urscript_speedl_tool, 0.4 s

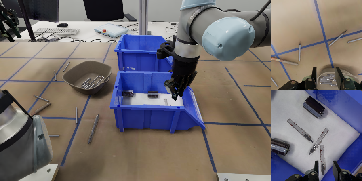R 146 393 411, 0 100 0, 82 0 58, 27. L -508 254 626, 23 97 -2, 31 -6 95, 34. Camera 508, -1 67 74, 100 2 0

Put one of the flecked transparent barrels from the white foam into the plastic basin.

speedl(in_tool([0.001, -0.002, -0.001, 0.00, 0.01, 0.01]), a=5) # right
rq_move(176) # right
speedl(in_tool([0.000, 0.000, 0.000, 0.00, 0.00, 0.00]), a=5) # left
rq_move(158) # left
